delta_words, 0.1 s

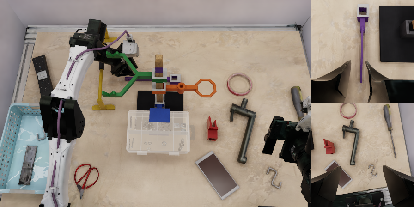R 327 724 212, 11 66 74, 99 0 -15, 88. L -90 907 532, 85 53 1, 0 2 -100, 27. Camera 983, -2 92 40, 100 2 0

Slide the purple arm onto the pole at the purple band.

R open 1 L right 4 down 8 near 4 tipnear 1 cw 1 tipright 1 close 1
